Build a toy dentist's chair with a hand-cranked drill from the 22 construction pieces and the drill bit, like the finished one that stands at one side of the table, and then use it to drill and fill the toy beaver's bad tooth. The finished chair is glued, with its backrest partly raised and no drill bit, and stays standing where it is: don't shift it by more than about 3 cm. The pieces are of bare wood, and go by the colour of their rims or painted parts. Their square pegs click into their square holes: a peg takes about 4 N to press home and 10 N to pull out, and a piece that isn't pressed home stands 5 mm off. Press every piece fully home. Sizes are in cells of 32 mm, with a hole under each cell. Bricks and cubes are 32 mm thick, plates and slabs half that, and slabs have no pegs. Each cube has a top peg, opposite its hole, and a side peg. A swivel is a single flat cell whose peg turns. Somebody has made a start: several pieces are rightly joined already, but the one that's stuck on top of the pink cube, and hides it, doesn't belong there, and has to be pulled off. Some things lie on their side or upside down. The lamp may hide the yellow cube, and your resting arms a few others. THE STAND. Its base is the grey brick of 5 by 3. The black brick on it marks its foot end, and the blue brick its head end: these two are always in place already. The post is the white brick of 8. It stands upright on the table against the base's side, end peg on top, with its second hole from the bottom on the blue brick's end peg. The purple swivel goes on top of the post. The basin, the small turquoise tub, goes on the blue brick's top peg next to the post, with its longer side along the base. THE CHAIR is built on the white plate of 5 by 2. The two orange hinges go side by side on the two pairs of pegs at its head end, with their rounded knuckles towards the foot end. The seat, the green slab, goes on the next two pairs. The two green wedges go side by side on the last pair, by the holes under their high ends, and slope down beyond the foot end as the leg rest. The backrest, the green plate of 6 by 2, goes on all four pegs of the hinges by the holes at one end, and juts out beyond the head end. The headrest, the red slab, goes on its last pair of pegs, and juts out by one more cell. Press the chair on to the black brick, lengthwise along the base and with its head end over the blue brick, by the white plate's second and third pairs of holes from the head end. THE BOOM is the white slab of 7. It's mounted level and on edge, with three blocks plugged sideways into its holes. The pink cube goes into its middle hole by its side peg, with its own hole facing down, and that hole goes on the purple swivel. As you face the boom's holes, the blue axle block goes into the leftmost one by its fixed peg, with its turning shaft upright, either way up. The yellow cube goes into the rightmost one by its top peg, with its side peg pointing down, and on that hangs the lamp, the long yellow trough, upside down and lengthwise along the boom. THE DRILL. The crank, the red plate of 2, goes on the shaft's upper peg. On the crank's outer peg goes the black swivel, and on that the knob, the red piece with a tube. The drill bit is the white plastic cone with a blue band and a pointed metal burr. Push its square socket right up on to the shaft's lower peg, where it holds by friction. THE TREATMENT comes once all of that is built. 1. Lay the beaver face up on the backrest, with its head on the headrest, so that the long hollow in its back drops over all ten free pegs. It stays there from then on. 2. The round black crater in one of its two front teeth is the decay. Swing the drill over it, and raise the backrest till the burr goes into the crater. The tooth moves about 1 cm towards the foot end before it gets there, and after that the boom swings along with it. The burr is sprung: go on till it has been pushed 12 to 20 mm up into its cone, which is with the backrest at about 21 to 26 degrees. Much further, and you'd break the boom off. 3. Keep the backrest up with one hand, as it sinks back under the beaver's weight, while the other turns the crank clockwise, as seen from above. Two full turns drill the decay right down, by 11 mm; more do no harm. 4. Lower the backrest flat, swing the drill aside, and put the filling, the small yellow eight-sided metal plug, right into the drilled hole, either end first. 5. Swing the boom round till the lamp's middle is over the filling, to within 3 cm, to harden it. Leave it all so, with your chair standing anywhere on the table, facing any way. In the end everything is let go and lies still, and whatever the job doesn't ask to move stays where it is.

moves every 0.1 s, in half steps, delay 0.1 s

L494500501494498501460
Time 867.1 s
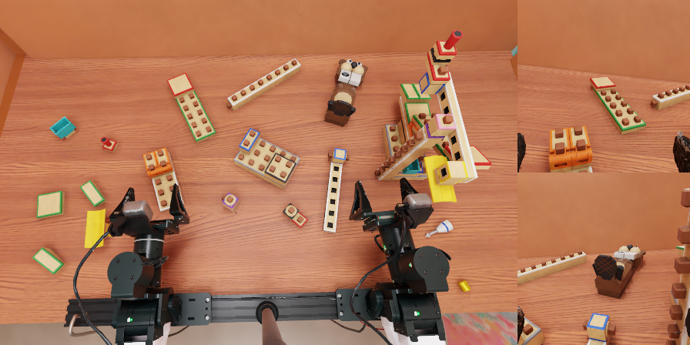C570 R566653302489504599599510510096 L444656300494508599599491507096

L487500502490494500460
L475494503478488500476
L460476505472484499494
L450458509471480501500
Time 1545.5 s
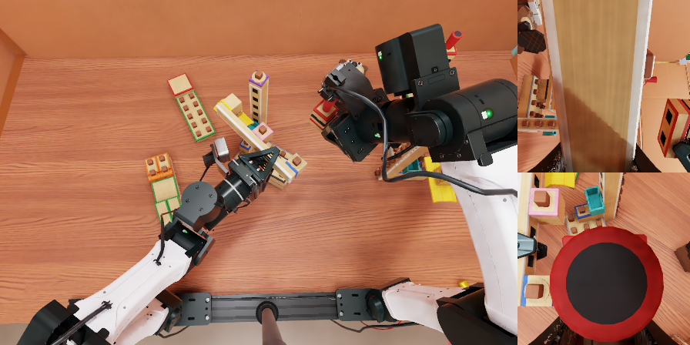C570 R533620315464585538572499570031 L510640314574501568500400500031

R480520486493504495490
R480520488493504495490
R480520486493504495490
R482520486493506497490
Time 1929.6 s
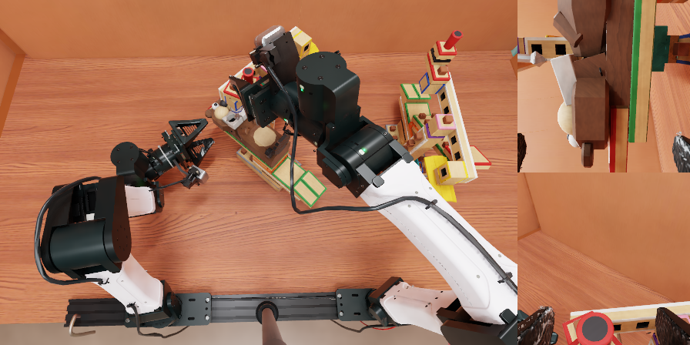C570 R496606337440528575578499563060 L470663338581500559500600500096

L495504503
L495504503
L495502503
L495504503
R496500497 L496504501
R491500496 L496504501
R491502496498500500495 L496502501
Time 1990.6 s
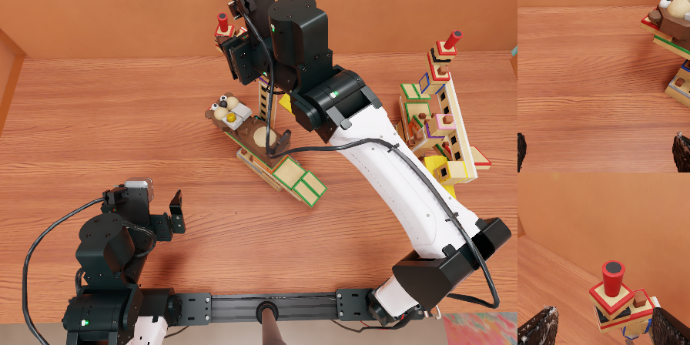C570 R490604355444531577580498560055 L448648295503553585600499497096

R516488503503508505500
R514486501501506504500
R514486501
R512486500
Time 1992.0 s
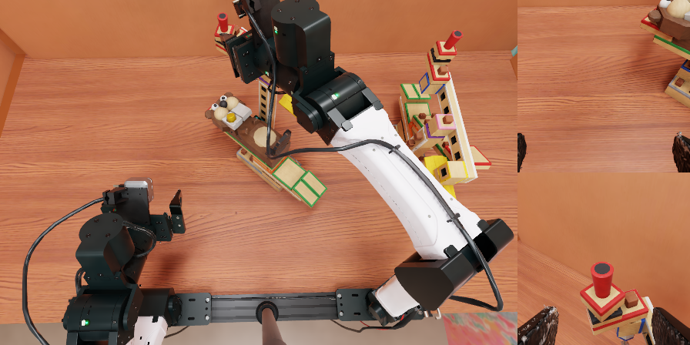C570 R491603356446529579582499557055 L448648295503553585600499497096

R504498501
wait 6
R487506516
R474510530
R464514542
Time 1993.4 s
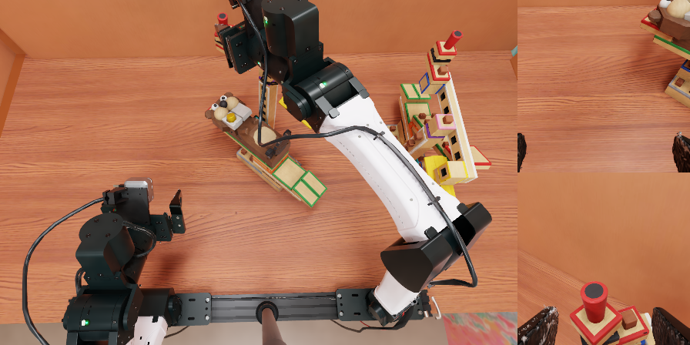C570 R488604362447528580583500556052 L448648295503553585600499497096

R471508525500498498495
R476512520
R476518518
R476518520
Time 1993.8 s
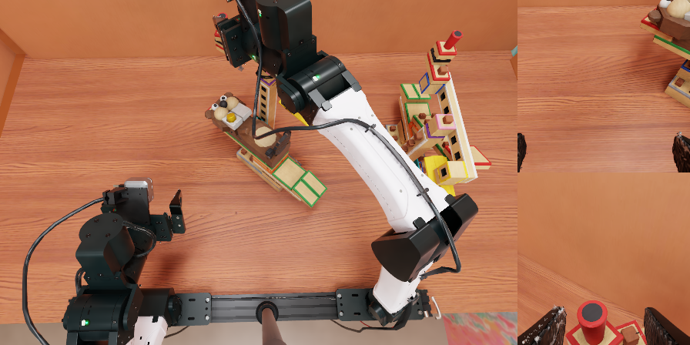C570 R487604365447527580583499556045 L448648295503553585600499497096

R474520521
R474520521
R476520518
R479518512
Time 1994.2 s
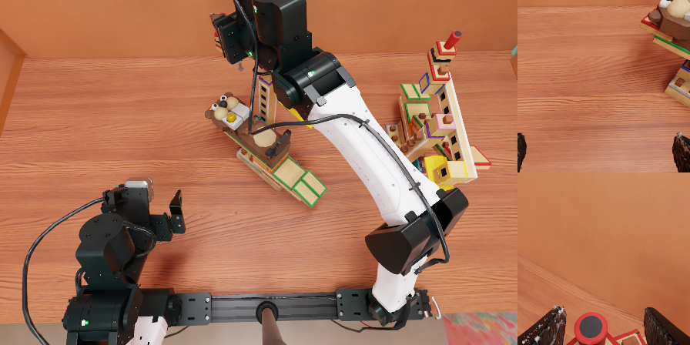C570 R485604367447527580583499556045 L448648295503553585600499497096

R482516509
R482514509
R482514509
R482516507
R484518507
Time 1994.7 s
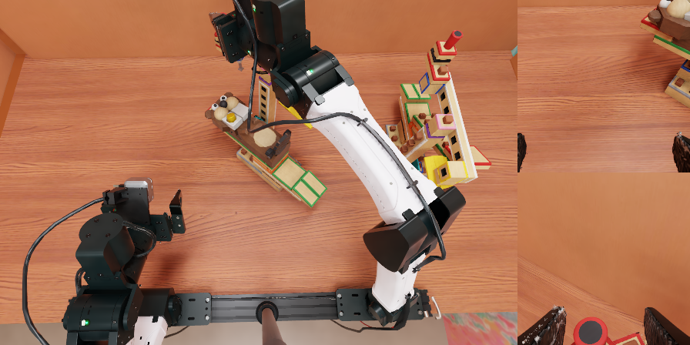C570 R485604368447527580583499556045 L448648295503553585600499497096

R484518507
R482518507
R482518507
R482518507
R484518507
R484518509
R486518508
R489512506
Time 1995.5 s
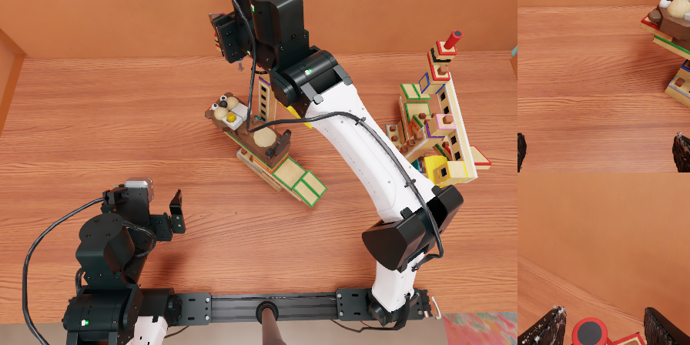C570 R485605368447528580583499556045 L448648295503553585600499497096

R489508504
R489508504
R489508504
R489508504
R489508504
R489508502
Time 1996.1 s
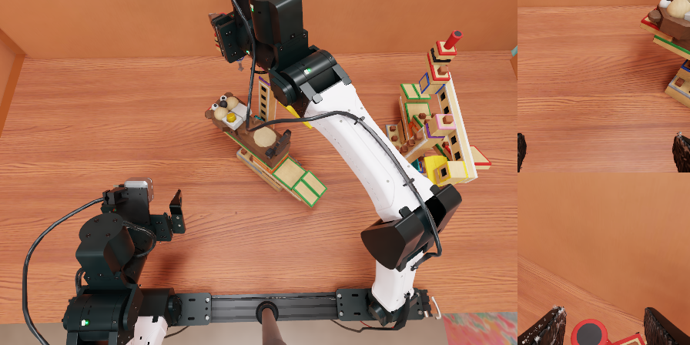C570 R484606369447528580583499556045 L448648295503553585600499497096

R492508500
R494504499
R494500497
R494498497
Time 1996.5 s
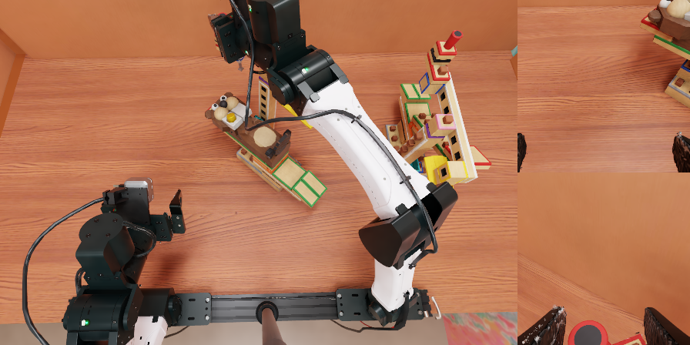C570 R484607369447529580583499556045 L448648295503553585600499497096

R494498497
R494498497
R494500497
R494500497
R494500497
R494500497
R494500497
R494500497
R496500497
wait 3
R500502500500500500495
R500502500500500502495
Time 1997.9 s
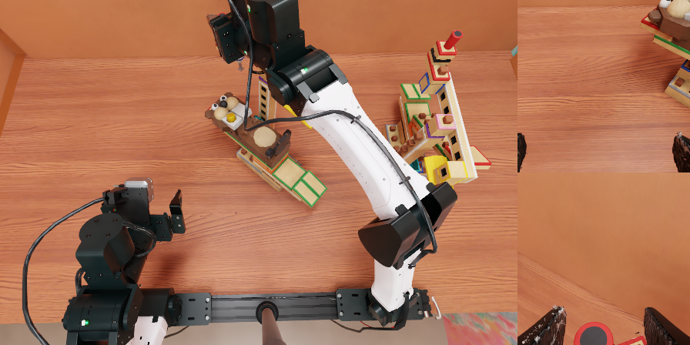C570 R483606369447529580583499556044 L448648295503553585600499497096

R500502500500500500494
R500502500500500500494
R500502500500500500494
R500502500500500500494
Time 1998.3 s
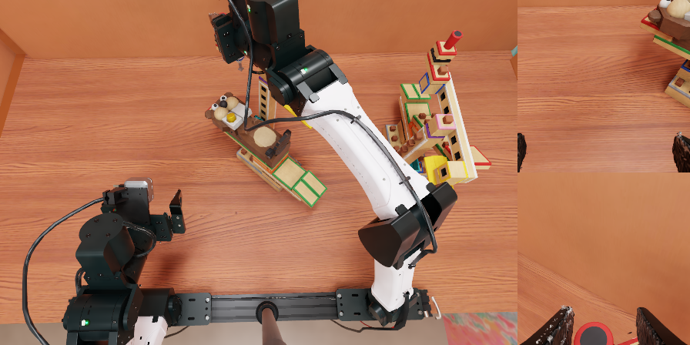C570 R483606369447529580583499556035 L448648295503553585600499497096

R500500500500500500494
R500502500500500500494
R500502500500500500494
R500502500500500500494
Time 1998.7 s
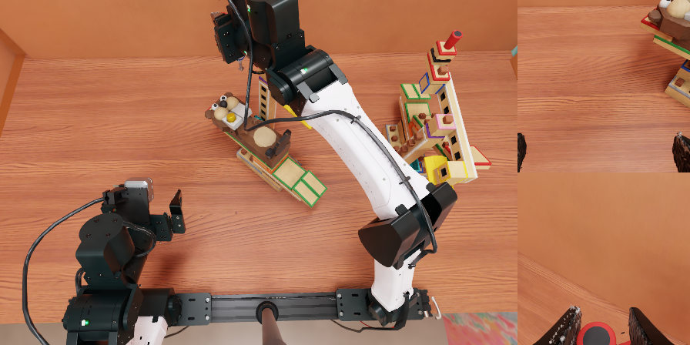C570 R483606369447529580583499556026 L448648295503553585600499497096

R500502500500500502494
R500502500500500502494
R500502500500500500494
R500504500500500500494
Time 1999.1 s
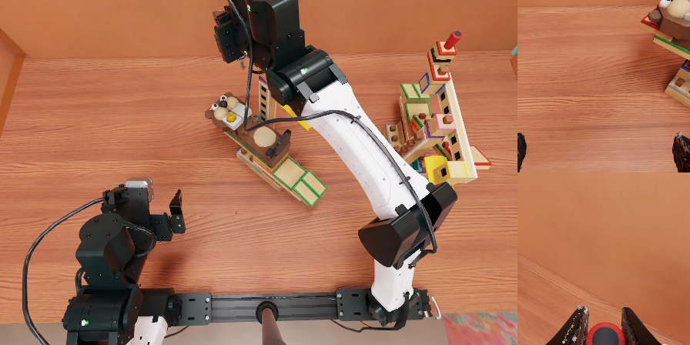C570 R483606369446528580583499556018 L448648295503553585600499497096

R500504500500500500495
R500504500500500500495
R500504500500500500507
R500504500
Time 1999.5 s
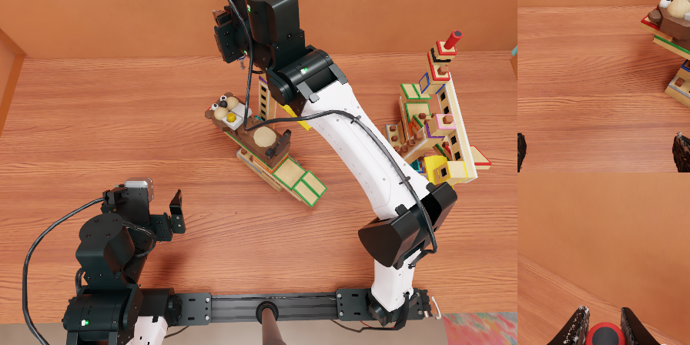C570 R483606369446528580583499556017 L448648295503553585600499497096

R500504500
R500504500
R500504498
R500506498
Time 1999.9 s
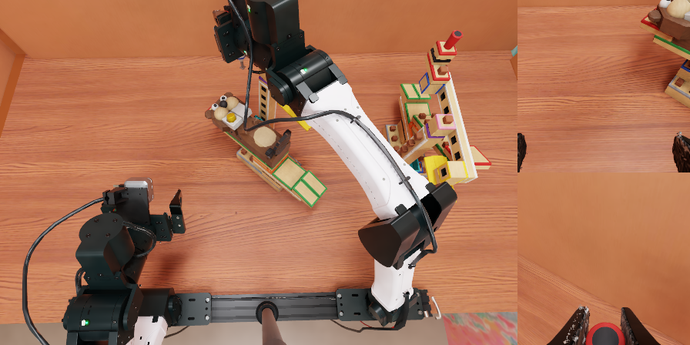C570 R483606369446528580583499556017 L448648295503553585600499497096

R500506498
R502504498
R502504498
R500504498
R500504498
R502506498
R502504498
R502504498
R500506498
R502504498
R502504498
R500504498
R502504498
R502504498
R500504498
R502506498
R502504498
R502504498
R502504498
R507506507
R511506518
R519506528498504500500
R524506537498506500500
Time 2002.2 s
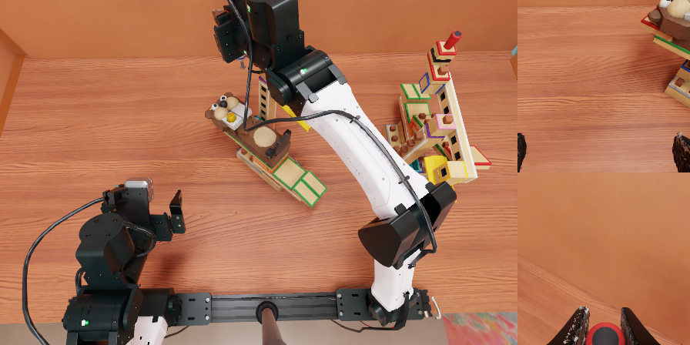C570 R483606370446527580583499556017 L448648295503553585600499497096

R537504543498508500500
R546504549498510500500
R552504546498512500500
R555504545498512500500
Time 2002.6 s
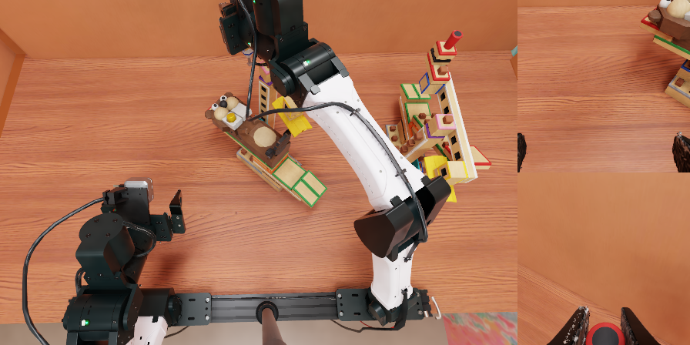C570 R487606375449527582585498553017 L448648295503553585600499497096

R560504540498512500500
R564504538498512500500
R569504533498512500500
R572506528498512500500
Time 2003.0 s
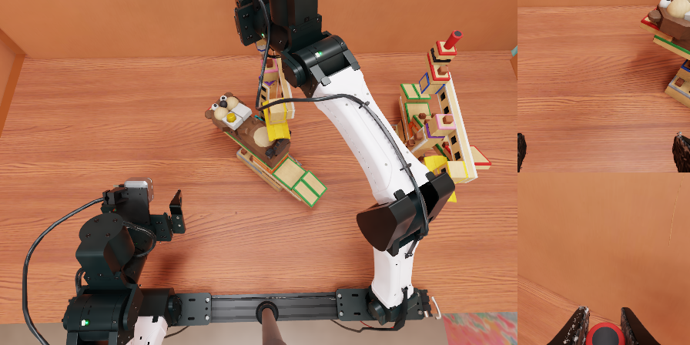C570 R494606380454527585588498548017 L448648295503553585600499497096

R574506518498512500500
R576506508496512499500
R576498496496512499500
R575500492498510500500
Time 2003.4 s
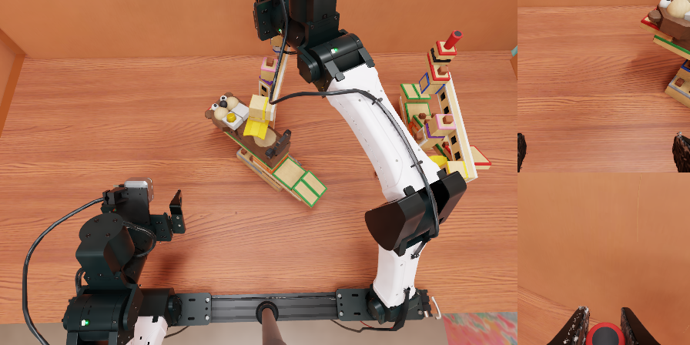C570 R504607383459527587590498543017 L448648295503553585600499497096

R570500487498510500500
R564502484496508499500
R551500487496506499500
R543500488498506500500
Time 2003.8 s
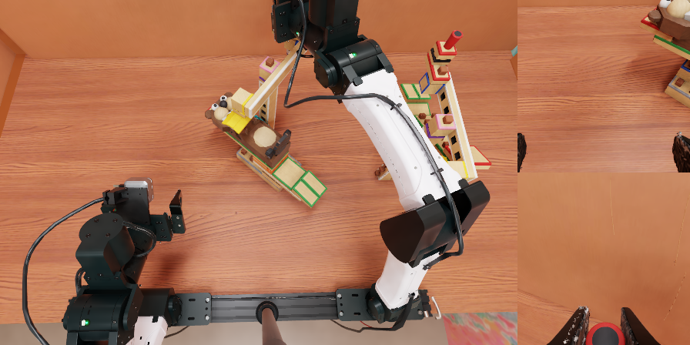C570 R512607381463527589592498539017 L448648295503553585600499497096

R539502487
R539500485
R537500489496504499500
R537500489
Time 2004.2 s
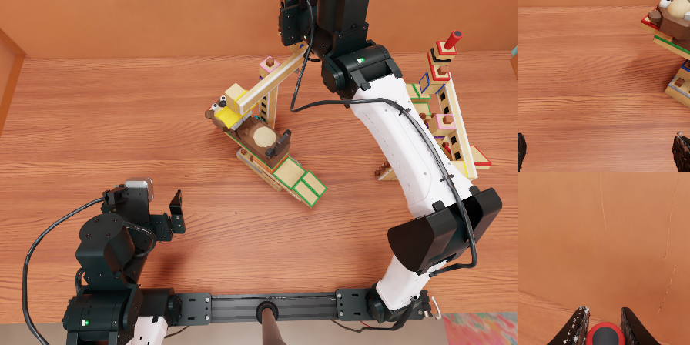C570 R515607380464527589593498537017 L448648295503553585600499497096

R535502488498504500500
R537502485
R533500488
R528502493
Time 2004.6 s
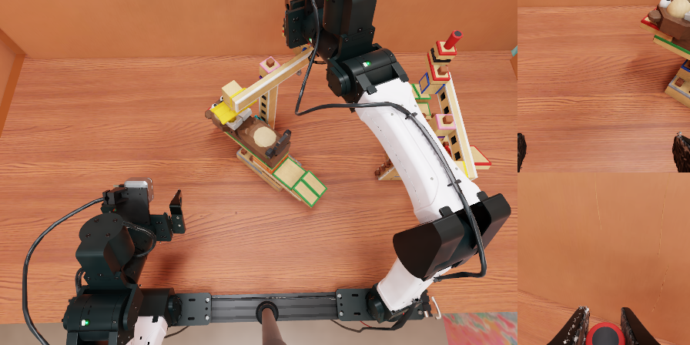C570 R517607378465527590593499537017 L448648295503553585600499497096

R523502496
R521502496
R521502496
R521502496
R521502496
R521502496
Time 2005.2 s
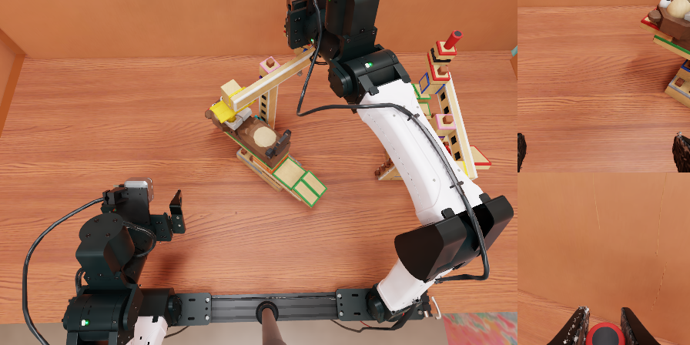C570 R518607378465527590593499536017 L448648295503553585600499497096

R519502497
R515502497
R515502497
R515502497
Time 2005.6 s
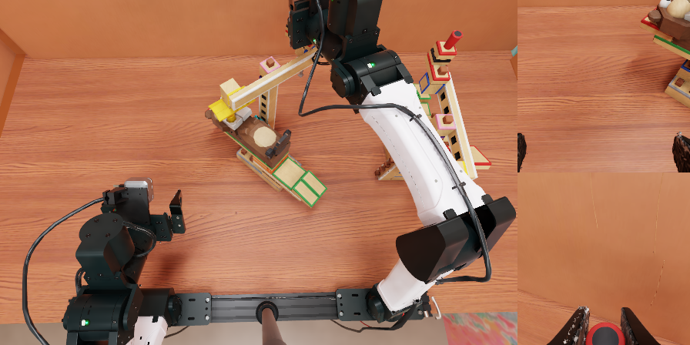C570 R519607378466527590593499536017 L448648295503553585600499497096

R513502496
R511502498
R509502498
R509502498
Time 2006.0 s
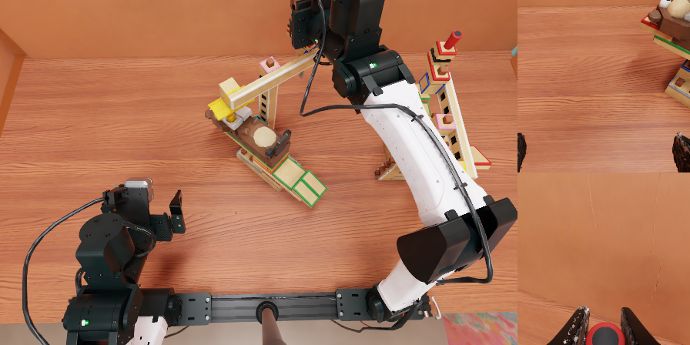C570 R520607378466527590593499536017 L448648295503553585600499497096

R509502498
R507502497
hold
hold
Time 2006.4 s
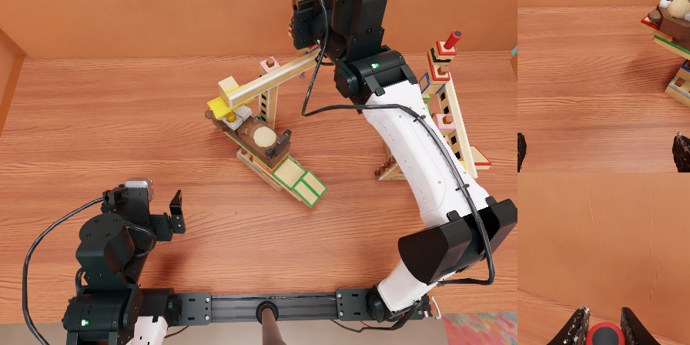C570 R520607377466527590593499536017 L448648295503553585600499497096

hold
hold
R500502500498502500533
R500500500498502500533
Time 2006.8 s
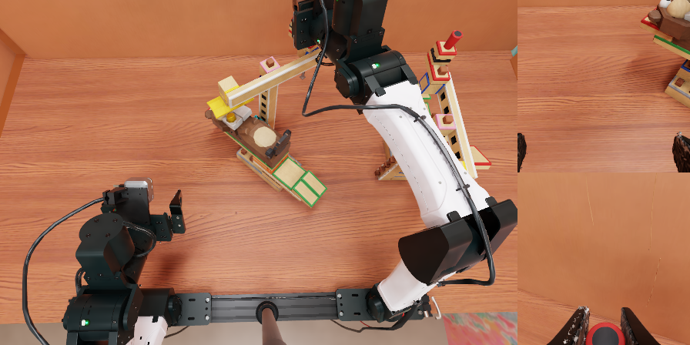C570 R521607377466528590593499536026 L448648295503553585600499497096

R498492502502502502516
R497488504
R497486504
R497488504
R495488503
R497488504
R497488504
R497488504
R495488503
R495488503
R497488504
R497488504
R497488504
R495486503
R497488504
R497488504
R495488503
R497488504
R497488504
R495488503
R497488504
R497488504
R497488504
R497488504
R497488504
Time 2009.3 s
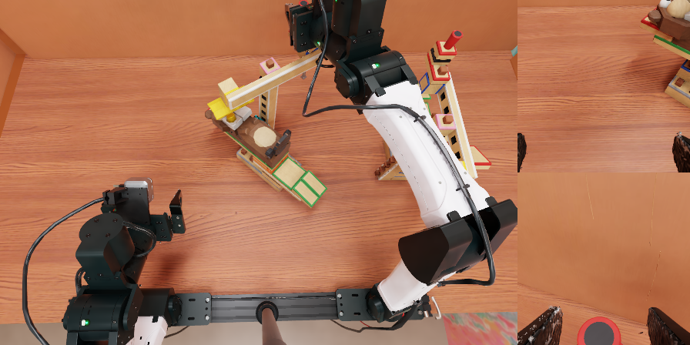C570 R521608377466530589593499536050 L448648295503553585600499497096

R498490502
R498492502
R498492502
R498494502
R501490494
R503488486
R511484465
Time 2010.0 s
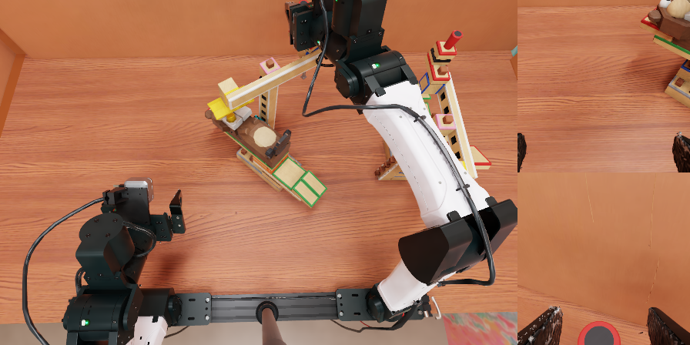C570 R521608377466529589593499536050 L448648295503553585600499497096

R518476446
R530466426502502500500
R536462417500502500500
R533474431
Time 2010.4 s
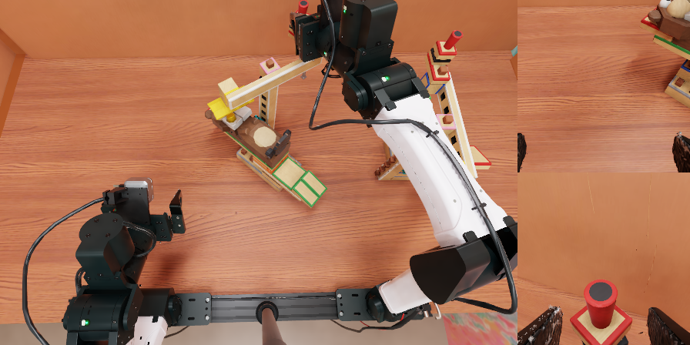C570 R524607369466531589593499536050 L448648295503553585600499497096

R536490436496504499500
R541510432491504496500
R542518428487504495500
R542510427490506498500
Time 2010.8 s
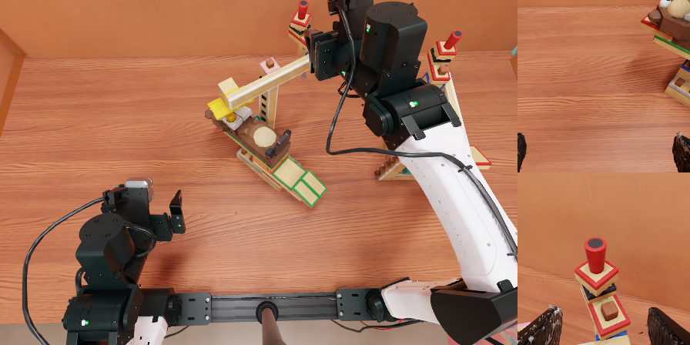C570 R530606357468535588594499534050 L448648295503553585600499497096

R542510427490506498500
R542516428490506498500
R542522428490506498500
R540528428488506498500
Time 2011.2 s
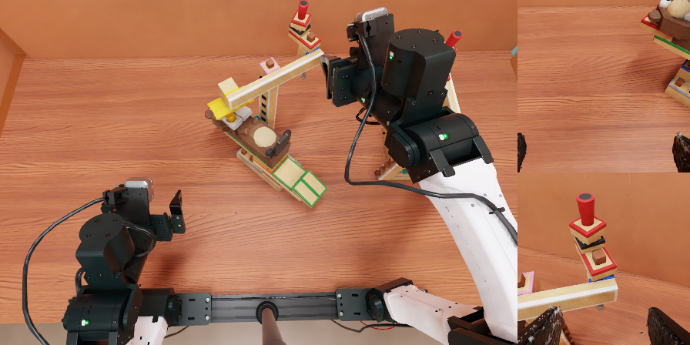C570 R536609345471541587595499532050 L448648295503553585600499497096

R538528430488506498500
R535530431488506498500
R535536431489506496500
R535538433489506496500
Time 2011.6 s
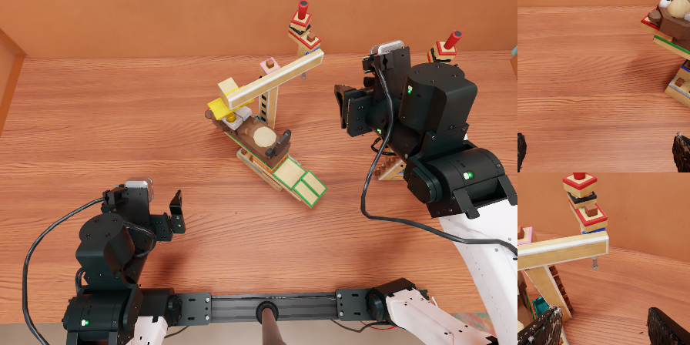C570 R542613332474547584595500530050 L448648295503553585600499497096

R535540433488506498500
R533542433488506498500
R530544436488506498500
R530546438488506498500
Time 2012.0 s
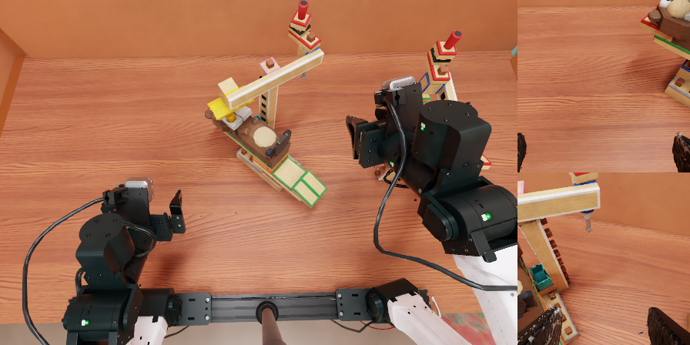C570 R548620320477553582596500528050 L448648295503553585600499497096

R530552438488506498500
R530552438488506498500
R528554438486506497500
R526556440487506495500
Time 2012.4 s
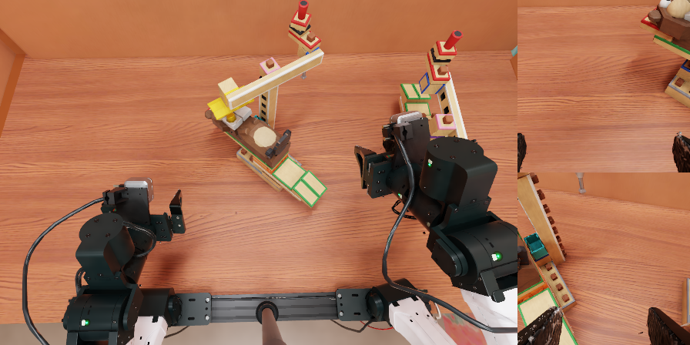C570 R553627309479558579597500525050 L448648295503553585600499497096

R525556444487506495500
R525558444488506498500
R525560444488506498500
R524564446486506497500
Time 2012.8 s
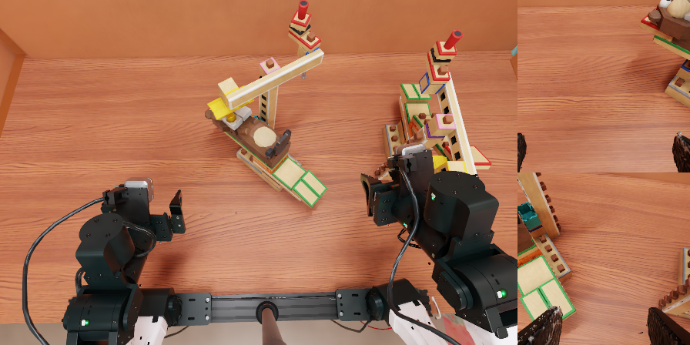C570 R557636298482562576597500523050 L448648295503553585600499497096

R522562449486504497500
R519558453488504498500
R514552458490502498500
R507536471492502499500
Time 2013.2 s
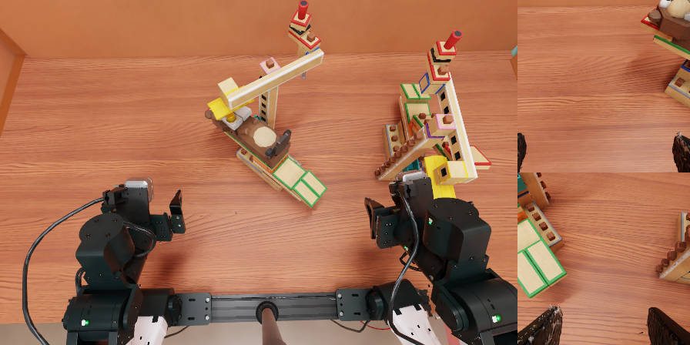C570 R561645290486567572598500520050 L448648295503553585600499497096

R506532477492502499500
R506530479492502499500
R508532477492502499500
R506526481
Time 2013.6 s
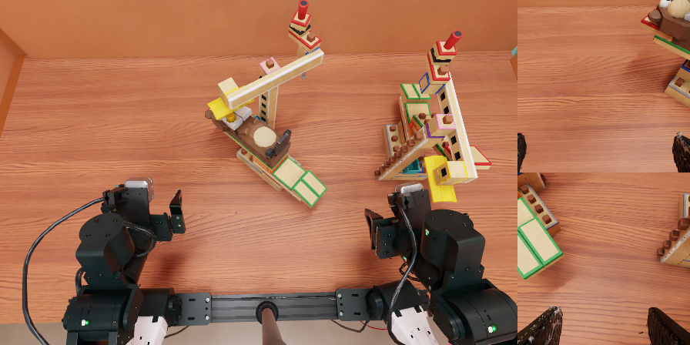C570 R562650286486570570598500519050 L448648295503553585600499497096

R505522485
R505520487
R505520487494502499500
R505520487494500499500
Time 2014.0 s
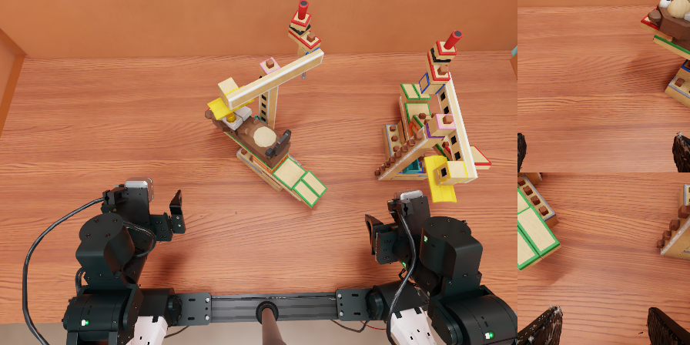C570 R563653283487570570598500519050 L448648295503553585600499497096

R503520486494500499500
R502516488
R500512492
R499508496
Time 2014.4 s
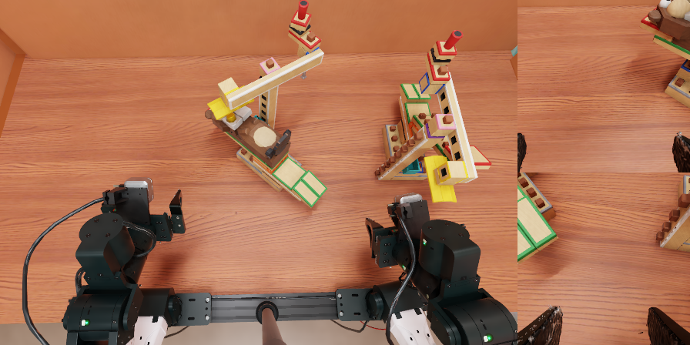C570 R563655282488571569598500518050 L448648295503553585600499497096

R499508496
R499508496
R499508496
R499508496
R499508496
R499508496
R499508496
R499508496
R499508496
R499508496
R499506496
R499506496
R498506498
R498506498
R498504498
R500504498
R500504498
R498504498
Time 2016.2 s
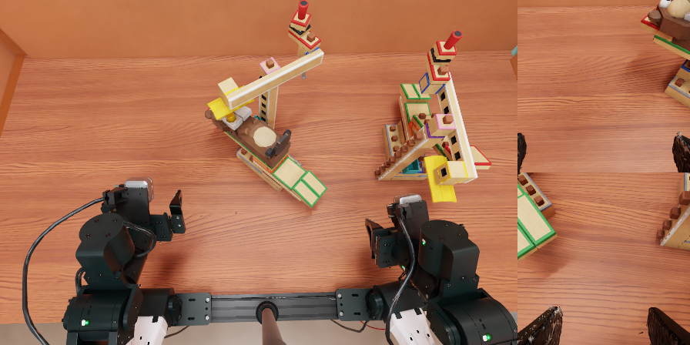C570 R563655282488572569598500518050 L448648295503553585600499497096

R498504498
R498504498
R498504498
R498504498
R498504498
R498504498
R498504498
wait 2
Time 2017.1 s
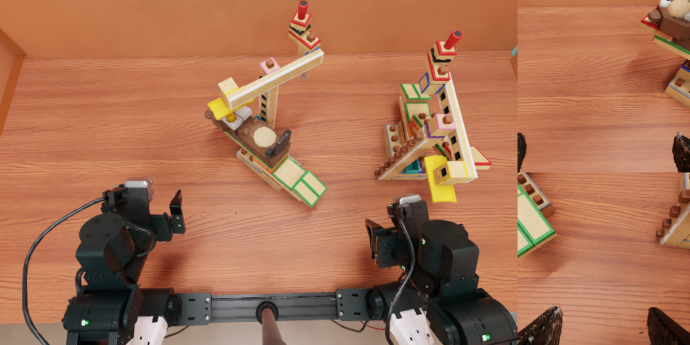C570 R564656282488572568598500517050 L448648295503553585600499497096

hold
hold
hold
hold
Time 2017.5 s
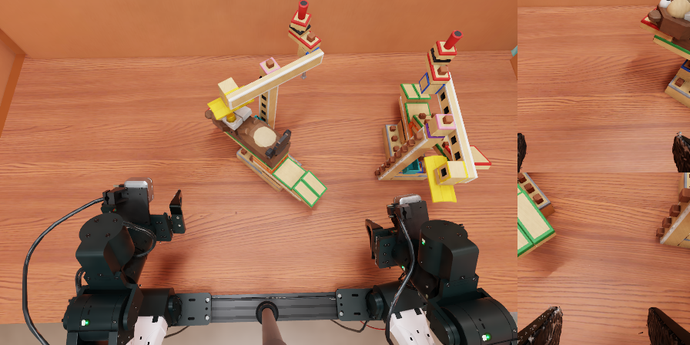C570 R564656282488572568598500517050 L448648295503553585600499497096

hold
hold
hold
hold
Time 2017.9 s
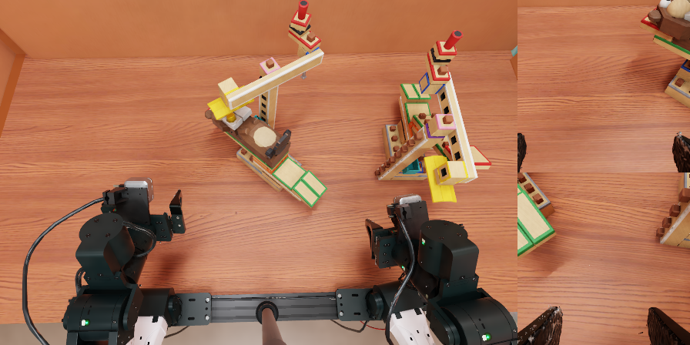C570 R564656282488572568598500517050 L448648295503553585600499497096

done
